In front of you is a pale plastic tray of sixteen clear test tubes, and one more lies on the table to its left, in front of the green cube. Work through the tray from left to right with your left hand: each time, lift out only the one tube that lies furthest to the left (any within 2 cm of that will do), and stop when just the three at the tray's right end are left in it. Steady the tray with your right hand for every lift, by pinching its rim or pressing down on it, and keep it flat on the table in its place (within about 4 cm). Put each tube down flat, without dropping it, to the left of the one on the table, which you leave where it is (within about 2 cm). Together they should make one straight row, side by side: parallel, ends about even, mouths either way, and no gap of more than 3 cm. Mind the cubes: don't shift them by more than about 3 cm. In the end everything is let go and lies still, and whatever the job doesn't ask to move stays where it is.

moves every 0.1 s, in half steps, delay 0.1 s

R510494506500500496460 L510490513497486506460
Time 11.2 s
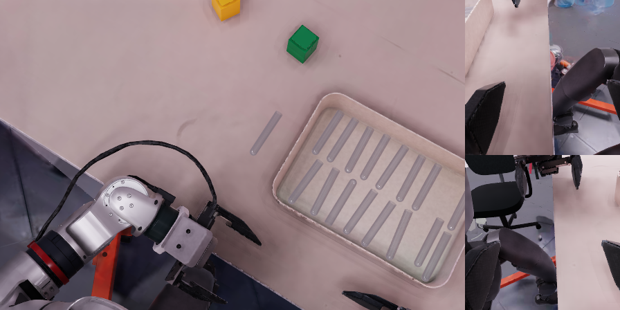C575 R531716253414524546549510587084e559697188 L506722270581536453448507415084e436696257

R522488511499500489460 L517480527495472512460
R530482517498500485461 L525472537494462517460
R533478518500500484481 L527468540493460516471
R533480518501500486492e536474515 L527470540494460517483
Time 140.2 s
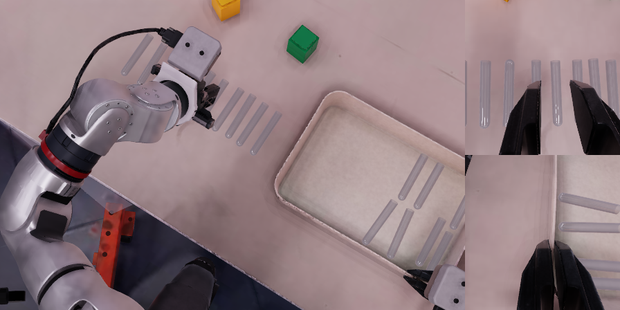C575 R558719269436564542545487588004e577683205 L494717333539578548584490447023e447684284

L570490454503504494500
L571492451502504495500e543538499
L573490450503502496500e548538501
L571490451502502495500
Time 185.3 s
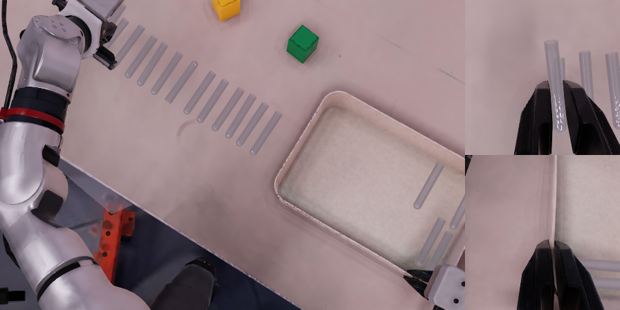C575 R558719269436564542545487588004e577683205 L457720358525581552581513443011e448673289

L465496511502492503490
L465496508502492503490
L472496504502494503490
L476494502502494503490
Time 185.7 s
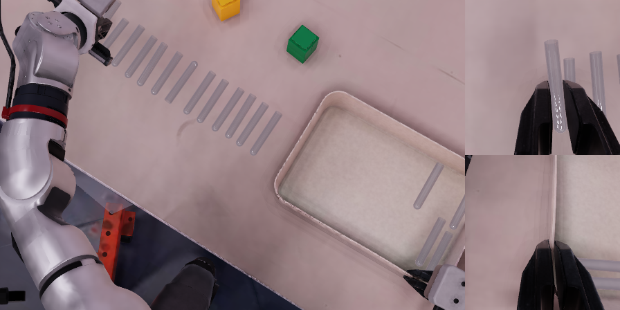C575 R558719269436564542545487588004e577683205 L455721359524581553581513443011e450673290

L478492501
L478494501
L477494499
L475494500499494503490
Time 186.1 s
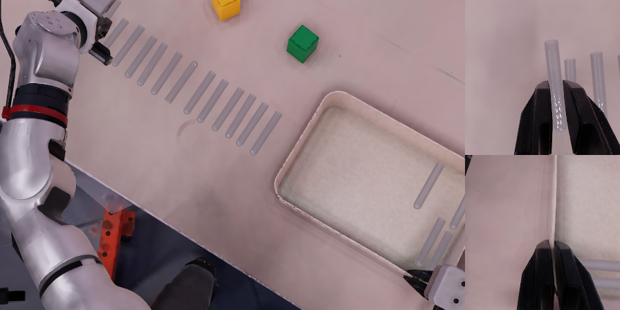C575 R558719269436564542545487588004e577683205 L455720360524581553581514443011e450673290

L477494499499494503490
L475494500501494502490
L477494499
L478494501501494502490
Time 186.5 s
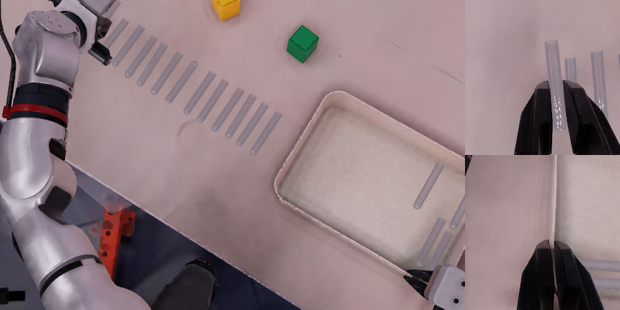C575 R558719269436564542545487588004e577683205 L455721359523582553581514443011e450673290

L479490503503494501490
L476492502501494502490
L478492501500494500490
L478492501501494502490
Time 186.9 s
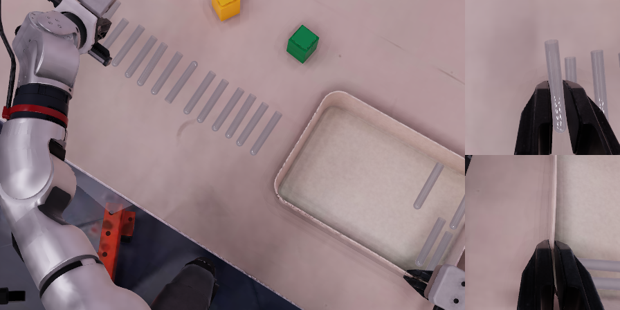C575 R558719269436564542545487588004e577683205 L455721359523582553581514443011e450673290

L478494501501494502490
L479494500501494502490
L478494501501494502490
L478494501501494502490
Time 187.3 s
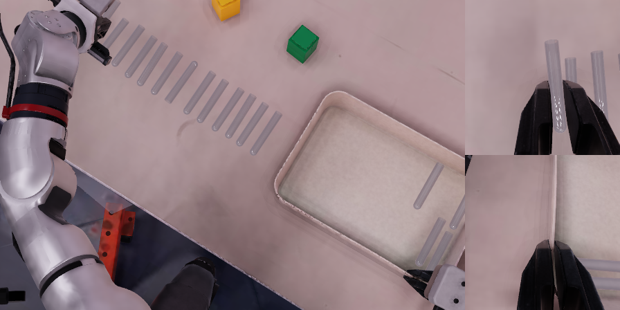C575 R558719269436564542545487588004e577683205 L455720359523582553581514443011e450673290

L470506496501494502490
L463516491
L466512492
L475508500503494498490
L479506507503496498490
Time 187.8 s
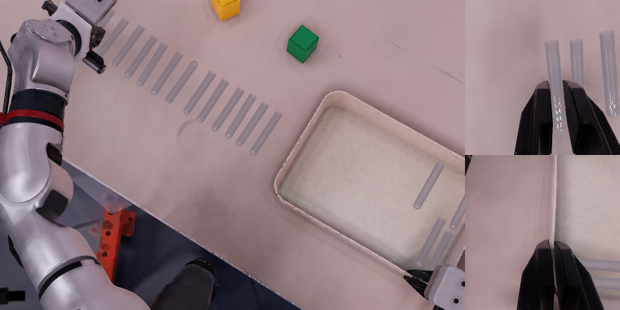C575 R558719269436564542545487588004e577683205 L452724358522582552581515443011e449674290

L473510506503494501490
L471510502502494503490
L473510501502494503490
L472514499501494502490
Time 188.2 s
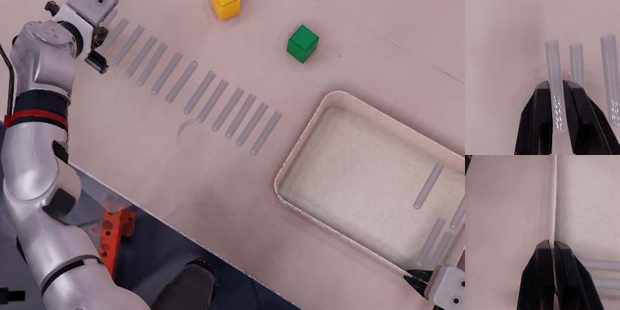C575 R558719269436564542545487588004e577683205 L453726359524581553581513442011e451676290

L470514500499492503490
L472508499500494504490
L472510495498494505490
L473508492497494504490
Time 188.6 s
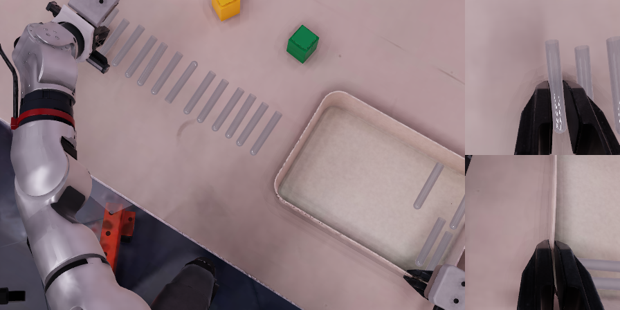C575 R558719269436564542545487588004e577683205 L453727360525580554581514443011e453676291

L470508491496492505490
L473508492496494505490
L475508491496494505490
L475508491497494504490
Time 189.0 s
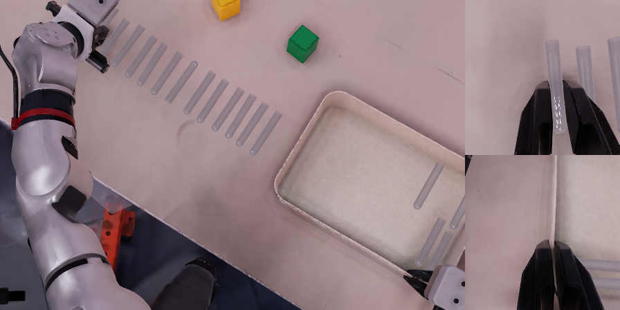C575 R558719269436564542545487588004e577683205 L453727360525580555581514443011e454676291

L474508490497494504490
L472508490495492503490
L472508490495492503490
L472508490495492503490
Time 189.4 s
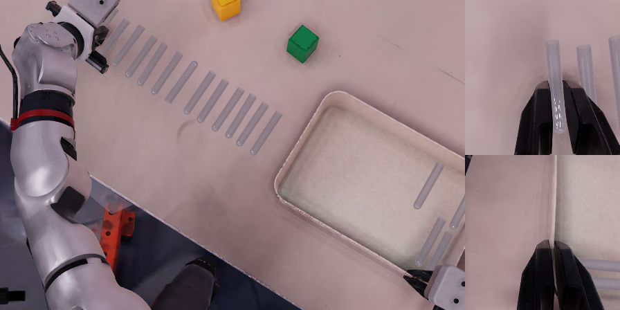C575 R558719269436564542545487588004e577683205 L453728360524580555581515443011e453677291

L474508490496494505490
L474508490496494505490
L474508490495494503490
L474508490495492503490
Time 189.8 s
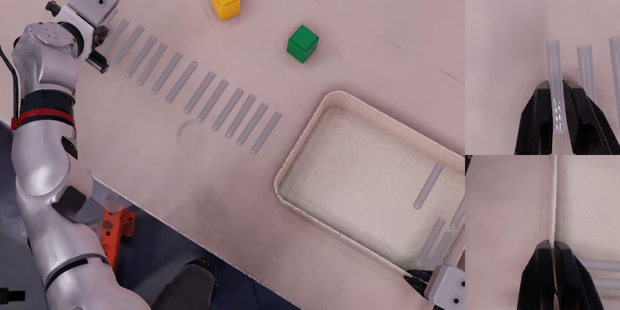C575 R558719269436564542545487588004e577683205 L453728360524580555581515443011e454676291

L475508491497494502490
L475506491496494505490
L475508491495494503490
L476506490495494503490
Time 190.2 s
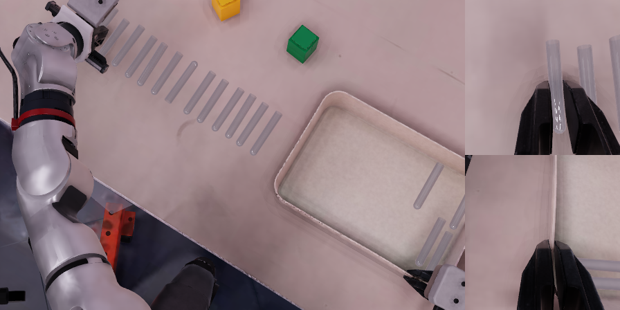C575 R558719269436564542545487588004e577683205 L452728360524580555581515443011e454676291

L475506491497494504490e491500496
L475506491497494504490
L475508491497492502490
L474508490495492503490
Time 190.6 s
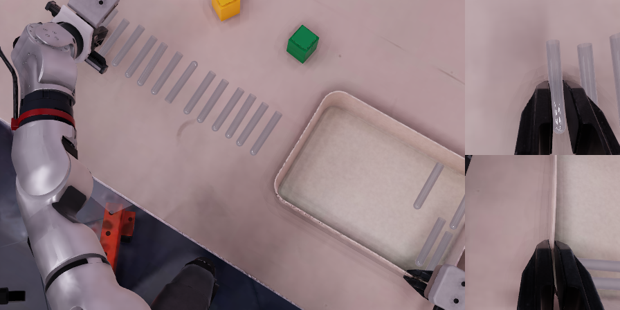C575 R558719269436564542545487588004e577683205 L452728360524580555580516442011e454676291

L476506490497492502490
L476506490497492502514
L475506491497492502505
L475506491494492501500
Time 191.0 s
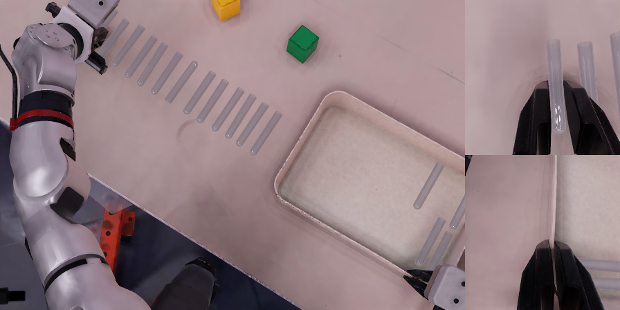C575 R558719269436564542545487588004e577683205 L452728360523580555580516443015e453677291

L479508491494494501500
L477506492497494502500
L477506492497496504500
L477506492497496504500
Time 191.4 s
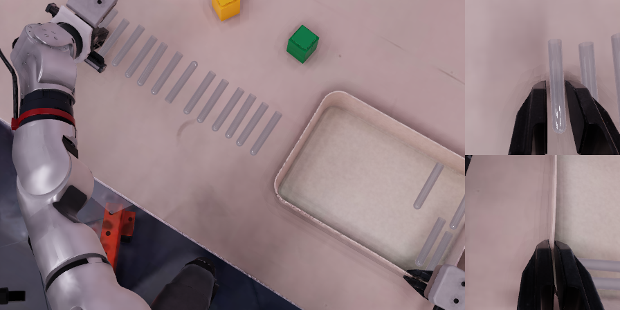C575 R558719269436564542545487588004e577683205 L452728360524580555581515443016e453676291

L483474489497494502500
L485444485497494502500
L493444488498494501500
L501460497
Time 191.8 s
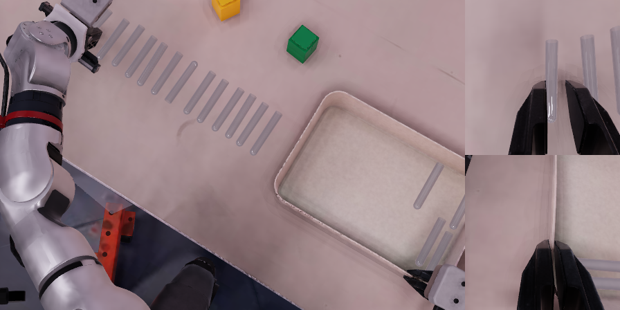C575 R558719269436564542545487588004e577683205 L451723358522582553581516443016e449674289

L504482491501494497500
L507486487501494497500
L530484476500494496509
L551480472501494493509
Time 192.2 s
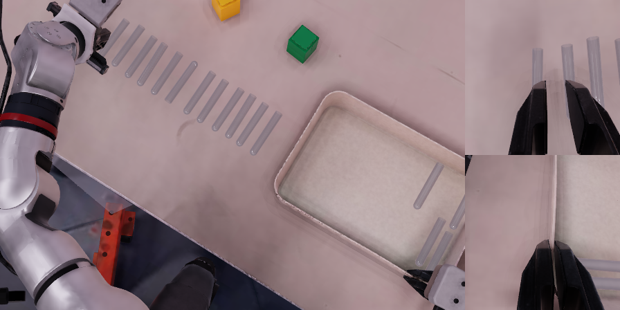C575 R558719269436564542545487588004e577683205 L455721356522582553581515443017e445673287

L556478469502494492506
L561476470502496492500
L561476470503494494500
L560478471503494494500
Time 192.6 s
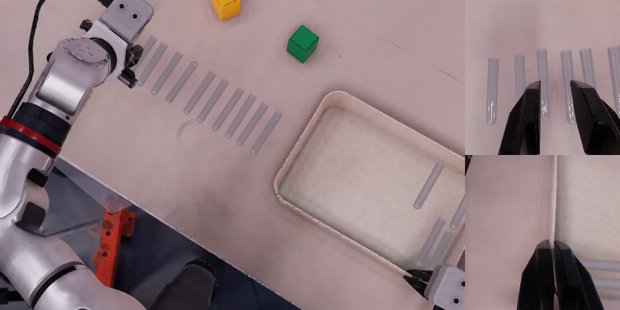C575 R558719269436564542545487588004e577683205 L467720350525581553581512443024e443674285

L559482467501496493500
L560480469502496492500
L557480471501496493500
L558482468501496493500
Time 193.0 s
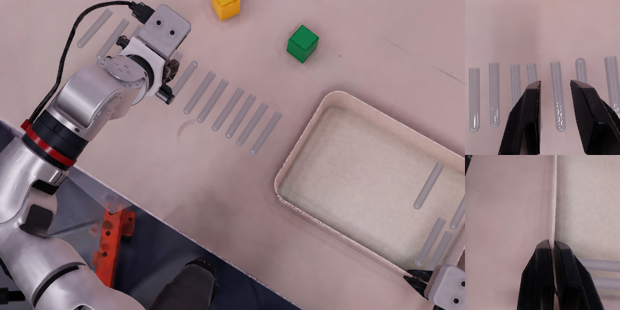C575 R558719269436564542545487588004e577683205 L480719343528580553582509443024e444678285

L556482469502494495500
L558480472502496495500
L558480472502496495500
L557482471502496495500
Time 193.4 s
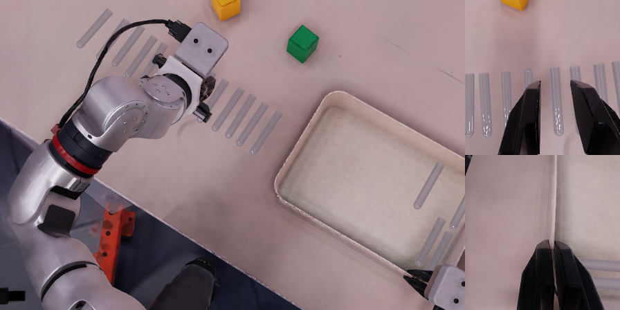C575 R558719269436564542545487588004e577683205 L492717337531579553582506443024e450684286

L558486468502496495500
L559486470502496495500
L560486469500496496500
L560490469499498494500e536510507
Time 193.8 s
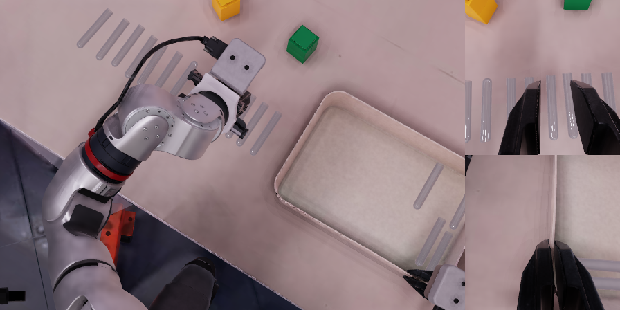C575 R558719269436564542545487588004e577683205 L505716331533577554583504444024e457689287

L560492469499498494500e537510505
L562494468
L564494467497498495500
L560496469
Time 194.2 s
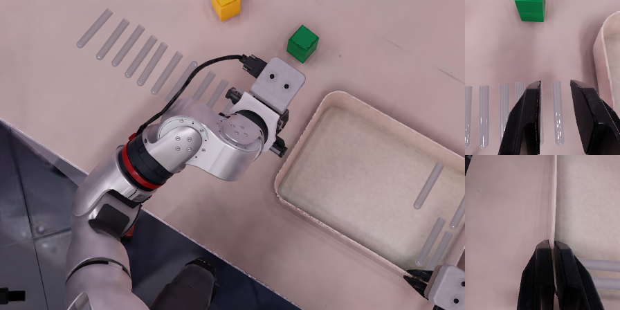C575 R558719269436564542545487588004e577683205 L517714325536576554582501443024e466692287

L562498468498496497500
L560500469498496497500
L557506471498494497500
L558510472499494498500
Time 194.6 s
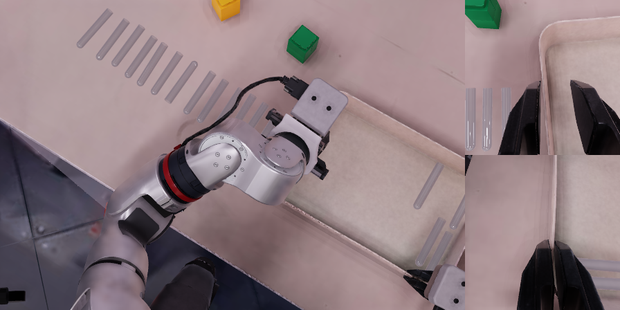C575 R558719269436564542545487588004e577683205 L530713317540575552582497442024e476694286

L558510472497494499500
L558512472497496499500
L557516471
L555518472497496499500
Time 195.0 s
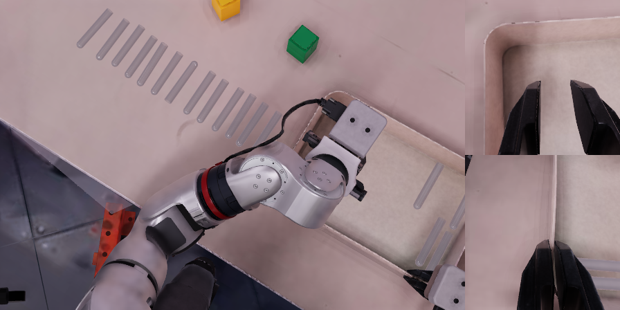C575 R558719269436564542545487588004e577683205 L542714310541575551582494443024e485695283

L557520471
L560520469497496499500
L559520470497496499500
L533514486
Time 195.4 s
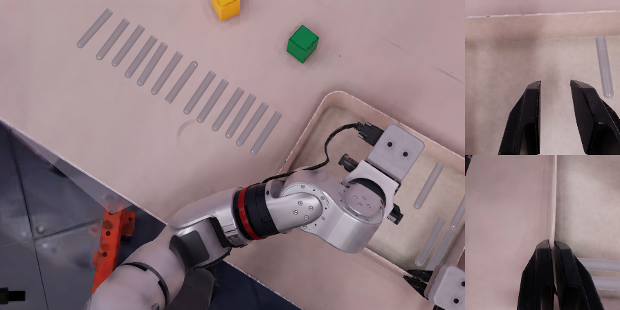C575 R558719269436564542545487588004e577683205 L553717303542576550582491443024e493695279

L526512493
L526510490498496501500
L530512488
L521510493
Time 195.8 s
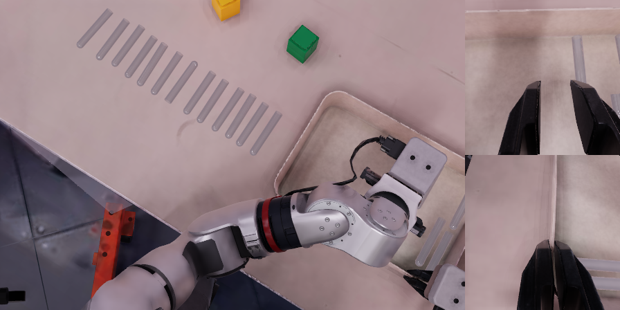C575 R558719269436564542545487588004e577683205 L560718300542576549583490444024e498693277

L516508496
L513506495
L513506495
L512506498
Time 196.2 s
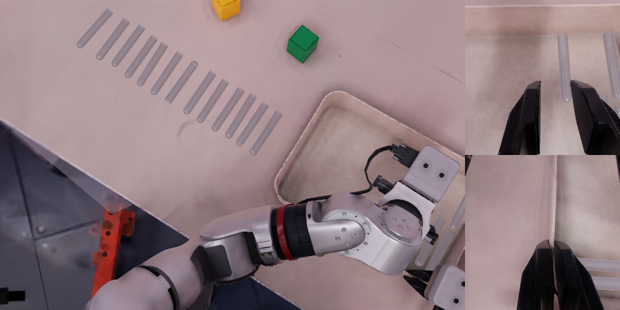C575 R558719269436564542545487588004e577683205 L563719298542577549583490445024e501692275

L509506500500498500500
L509506500
L510504497
L508504498
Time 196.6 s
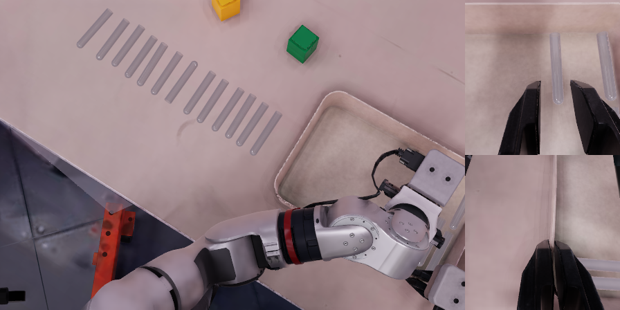C575 R558719269436564542545487588004e577683205 L565720296542577549583489445024e503691274

L504502503
L498502505
L500500504
hold
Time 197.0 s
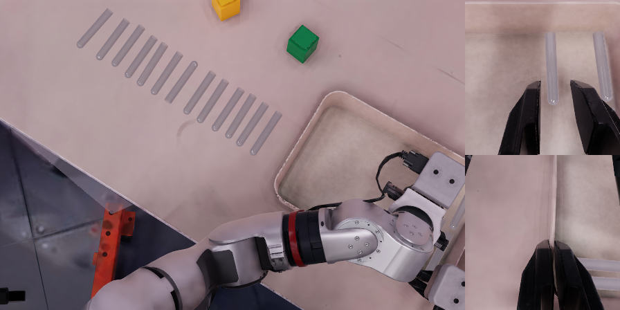C575 R558719269436564542545487588004e577683205 L566720296542577549583490446024e504691274

hold
hold
L497500504
hold
hold
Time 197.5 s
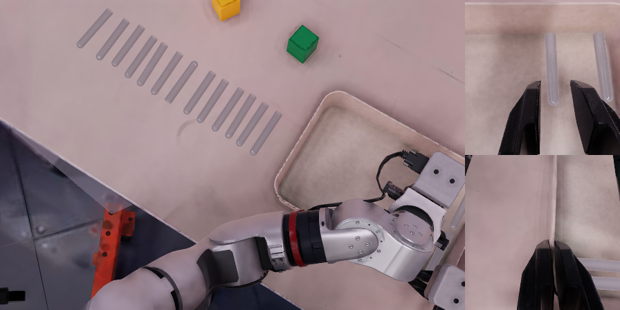C575 R558719269436564542545487588004e577683205 L566720296541577549583490446024e504691273

L499516498500498500500
L498530497500494500500
L498540497
L499540498
L500532500
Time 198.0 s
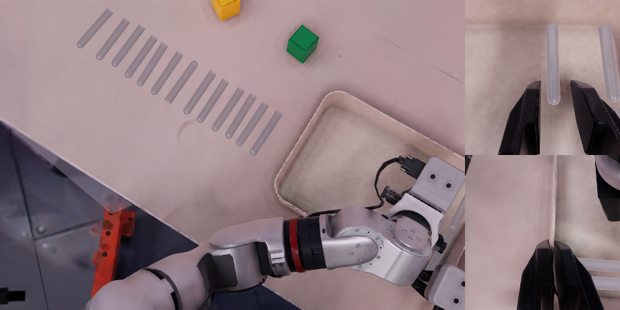C575 R558719269436564542545487588004e577683205 L566725296541577550584489448024e504692272

L499524498
L497516499
L496514497
L496514497497500502476
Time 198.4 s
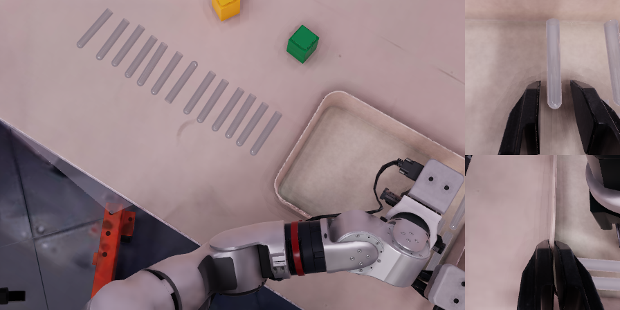C575 R558719269436564542545487588004e577683205 L567727296541576551585489448024e504692271

L495514498497500502476
L495512496497502502488
L494512497497500504489
L494512497497500504490
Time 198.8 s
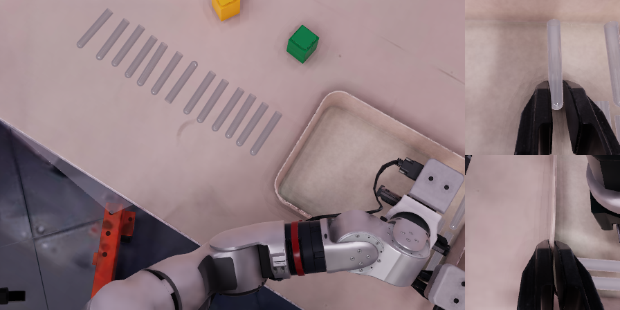C575 R558719269436564542545487588004e577683205 L567727296541576551585489448011e504692272

L494512497497500504489
L492476498
L490440499
L495438498
L498460497
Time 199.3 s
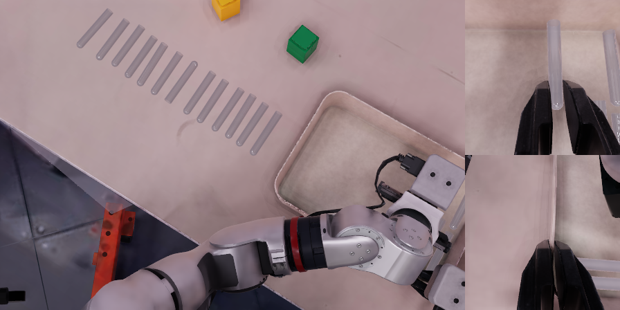C575 R558719269436564542545487588004e577683205 L566721297540576552585491448011e504692273

L484488504
L472492511
L452492520499502503490
L436490529
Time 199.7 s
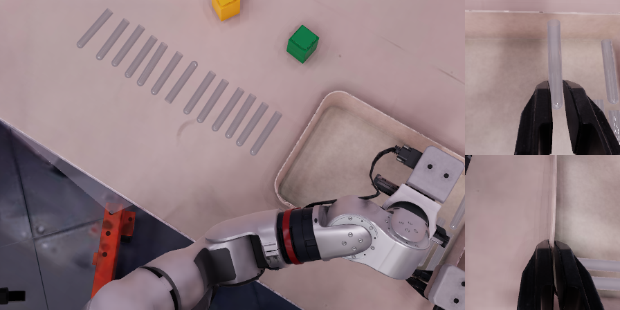C575 R558719269436564542545487588004e577683205 L562718298539576552585491449011e502692275

L438488525499504503490
L437488526
L434488525501504502490
L435488527
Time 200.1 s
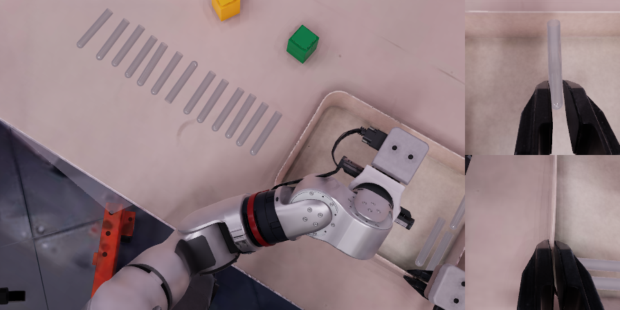C575 R558719269436564542545487588004e577683205 L551716304538577552585494448011e494695278

L434488530501502502490
L433488528
L432492531499502503490e449502519
L433492528
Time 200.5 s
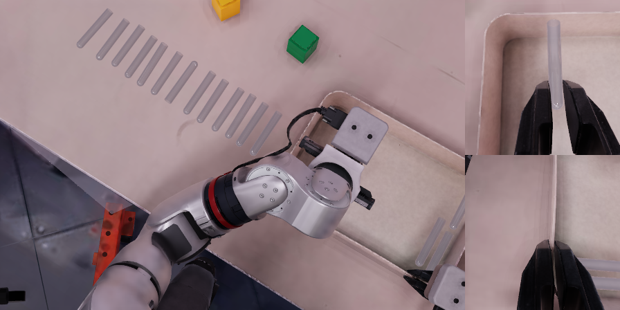C575 R558719269436564542545487588004e577683205 L540715309536576554585496448011e486696282

L431494532499502503490
L432496531
L432498531499502503490
L431500532e426480516
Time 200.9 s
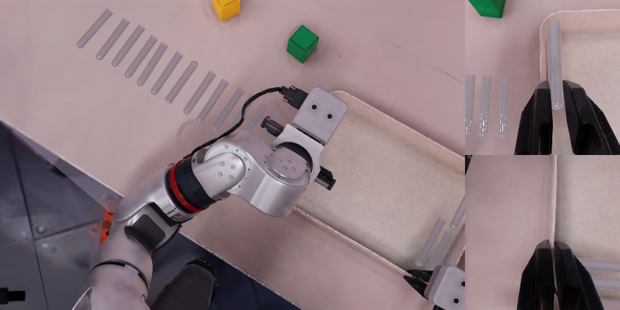C575 R558719269436564542545487588004e577683205 L527714316535577554585499448011e475696285

L432500531501502502490e427476513
L432502531501500502490
L435506527
L430502534499500503490
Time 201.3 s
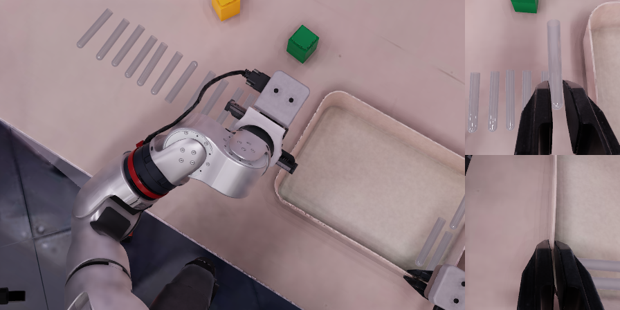C575 R558719269436564542545487588004e577683205 L515714321534577554584501446011e464692287

L429500537
L424502540502498503490
L422504541502496503490
L421502544504496503490
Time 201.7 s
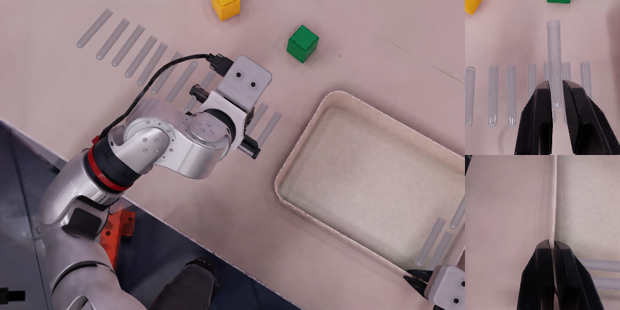C575 R558719269436564542545487588004e577683205 L504715327534577554583502445011e455690285

L420502545504496503490
L419502543503494505490
L419500543503496505490
L417500544502496503490e453458485
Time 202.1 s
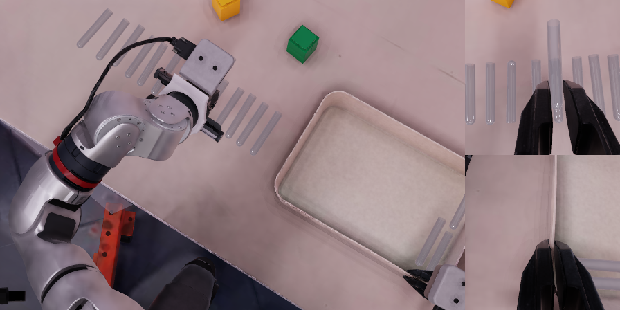C575 R558719269436564542545487588004e577683205 L492716333532577554583504444011e447686283

L418498546504494503490
L420498545505494502490
L419502543504496503490
L418498546505496504490
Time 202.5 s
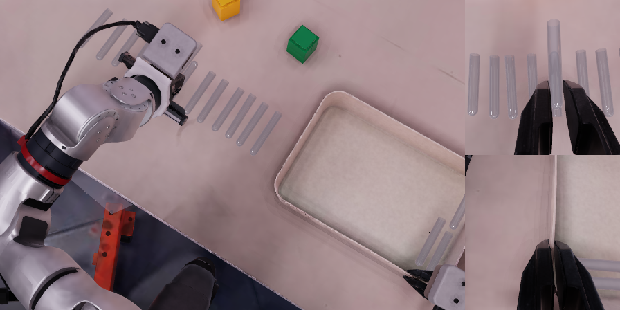C575 R558719269436564542545487588004e577683205 L480718338531578555583506445011e441680281

L418498546506496503490
L412500544506494506490
L414498543506494506490
L412496544506494506490
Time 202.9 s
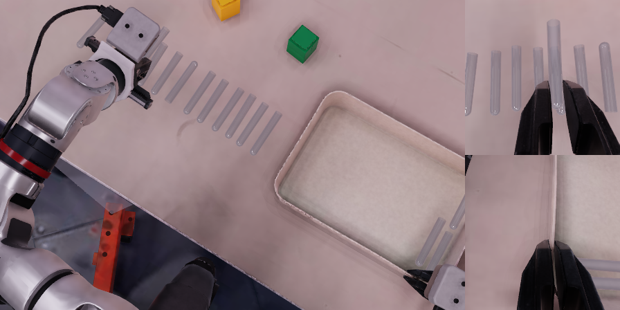C575 R558719269436564542545487588004e577683205 L468719345530577556583508445011e438676280

L412496544506496506490
L412494544506496506490
L434492530506496506490
L439494522504494507490
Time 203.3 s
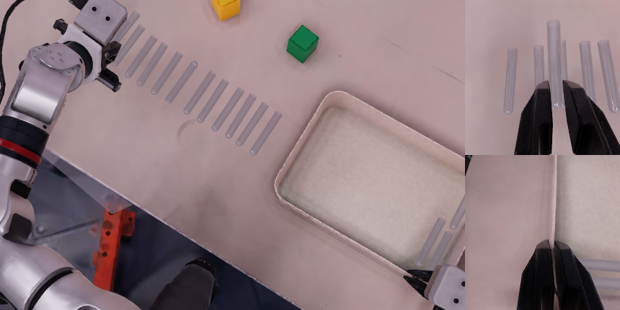C575 R558719269436564542545487588004e577683205 L458720351529577557583510445011e439674282

L444494519503496505490
L440494524505494504490
L450496517502494503490
L457496513502494503490
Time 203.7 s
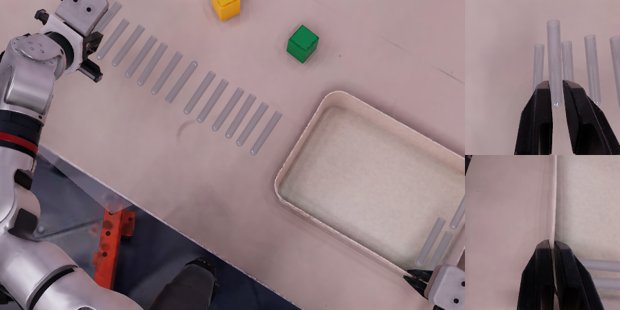C575 R558719269436564542545487588004e577683205 L452720355528576558582512445011e441674283

L460494511502494503490
L462496510502494503490
L462496510502494503490
L465496508502496503490
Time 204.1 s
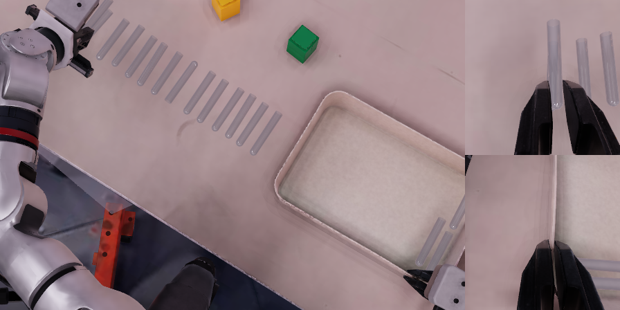C575 R558719269436564542545487588004e577683205 L449720357528576559582513445011e442674285

L464496506
L464496506
L470494503501494502490
L472496499499494503490
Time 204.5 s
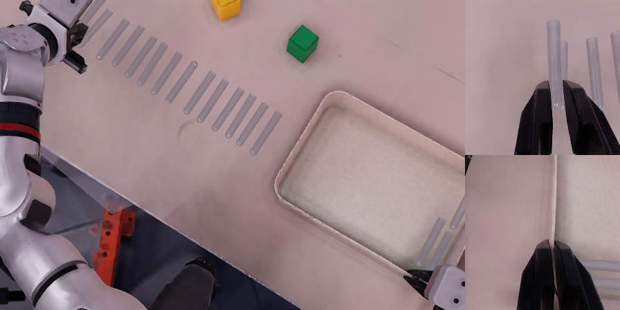C575 R558719269436564542545487588004e577683205 L447720358528576559582513445011e444675286

L477494499501494502490
L477494499502494503490
L479494500502494503490
L481492499
